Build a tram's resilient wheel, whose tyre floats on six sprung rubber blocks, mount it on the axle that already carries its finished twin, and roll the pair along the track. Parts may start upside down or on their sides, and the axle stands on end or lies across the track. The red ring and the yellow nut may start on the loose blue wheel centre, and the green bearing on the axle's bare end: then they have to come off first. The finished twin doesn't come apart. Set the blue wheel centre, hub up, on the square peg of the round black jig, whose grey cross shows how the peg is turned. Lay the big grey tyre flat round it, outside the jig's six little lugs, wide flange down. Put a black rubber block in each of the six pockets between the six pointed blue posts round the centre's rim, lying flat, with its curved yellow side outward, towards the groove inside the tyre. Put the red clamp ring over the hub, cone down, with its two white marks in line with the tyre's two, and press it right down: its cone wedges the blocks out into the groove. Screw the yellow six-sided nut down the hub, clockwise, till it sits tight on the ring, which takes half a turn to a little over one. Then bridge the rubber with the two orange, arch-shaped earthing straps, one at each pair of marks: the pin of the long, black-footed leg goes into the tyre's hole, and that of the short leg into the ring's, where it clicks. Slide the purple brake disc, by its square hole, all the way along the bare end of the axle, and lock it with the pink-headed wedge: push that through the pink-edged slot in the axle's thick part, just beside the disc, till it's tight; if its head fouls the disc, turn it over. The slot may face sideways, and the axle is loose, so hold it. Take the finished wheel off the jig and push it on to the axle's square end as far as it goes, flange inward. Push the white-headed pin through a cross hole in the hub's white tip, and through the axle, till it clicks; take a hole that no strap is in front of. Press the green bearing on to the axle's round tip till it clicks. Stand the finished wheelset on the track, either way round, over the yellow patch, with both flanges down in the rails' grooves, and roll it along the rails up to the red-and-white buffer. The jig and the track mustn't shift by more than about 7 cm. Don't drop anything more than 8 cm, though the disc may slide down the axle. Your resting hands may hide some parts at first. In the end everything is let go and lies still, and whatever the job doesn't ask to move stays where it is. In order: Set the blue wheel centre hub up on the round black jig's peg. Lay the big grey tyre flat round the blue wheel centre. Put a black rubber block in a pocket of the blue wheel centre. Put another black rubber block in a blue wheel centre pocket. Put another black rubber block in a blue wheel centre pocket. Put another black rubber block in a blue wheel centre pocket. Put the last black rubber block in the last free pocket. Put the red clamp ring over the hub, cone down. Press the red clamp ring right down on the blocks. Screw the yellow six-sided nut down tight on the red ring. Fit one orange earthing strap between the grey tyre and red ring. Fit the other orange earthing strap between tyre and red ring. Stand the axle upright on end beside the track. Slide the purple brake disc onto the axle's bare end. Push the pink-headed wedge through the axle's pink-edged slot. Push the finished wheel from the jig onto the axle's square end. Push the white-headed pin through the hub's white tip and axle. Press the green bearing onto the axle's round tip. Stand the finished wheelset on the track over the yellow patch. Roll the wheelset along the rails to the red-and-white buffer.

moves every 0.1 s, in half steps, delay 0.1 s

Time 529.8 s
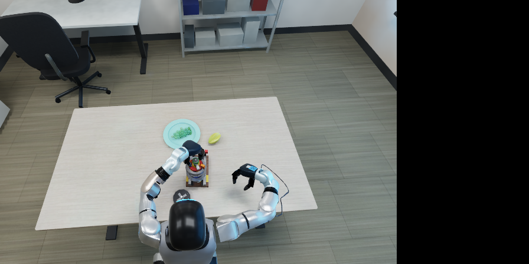C556 R550764351449556435422501562046e567729310 L493745371508597478582506558049e446728333

L502496502502500498505
L502496502502500498505
L504494500512494509505
L504492500521488517505
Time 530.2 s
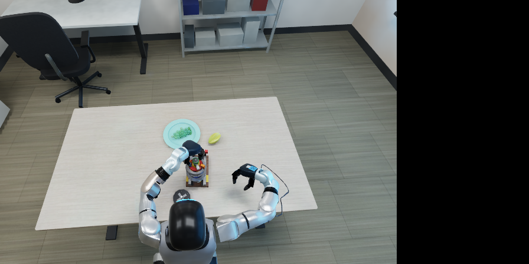C556 R550764351449556435422501562046e567729310 L493745371508597479581506558049e446728333

L504492498527484525505
L506490498531484526505
L506494500531484526505
L504496500531482526505
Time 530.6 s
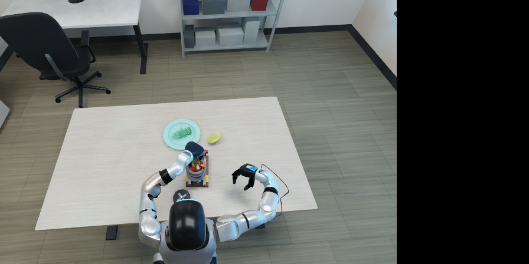C556 R550764351449556435422501562046e567729310 L495745370494600493575509565049e448727333

L504498500531482528505
L502498500531482528505
L502500502533482528505
L500502502533482526505
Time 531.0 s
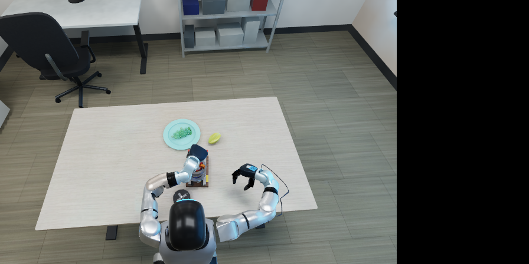C556 R550764351449556435422501562046e567729310 L496746369477597508567509574049e452725334

L500504504533482526505
L498504504533480526505
L498502506523486517505
L496498508512492509505
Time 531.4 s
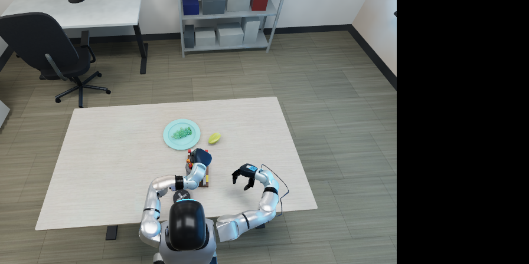C556 R550764351449556435422501562046e567729310 L498748368462590522560506580049e457725334

L494496508504496502505
L498494506504498500505
L498494506504498500505
L498494506504498500505
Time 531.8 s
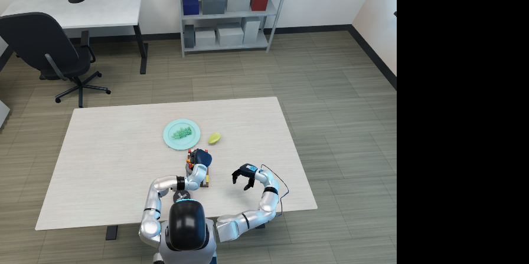C556 R550764351449556435422501562046e567729310 L497748368459588523558505582049e458725333

L498494506504498500505
L500494506504498500505
L500494506504498500505
L500494506504498500505
L500492504504500500505
L500492504504500500505
L498492506504498500505
L498492506504498500505
L495494510504498500505
L495496514506498500505
L495498518508498500505
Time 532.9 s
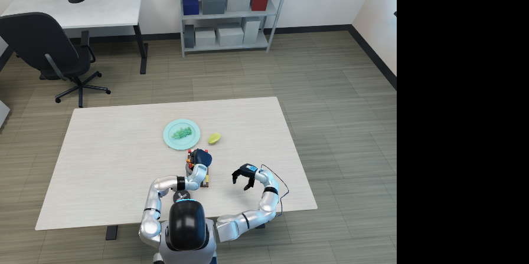C556 R550764351449556435422501562046e567729310 L497748368459588523558505582049e459725333

L495500516506498500505
L495504512504500500505
L495508510504500500505
L496508508504500500505
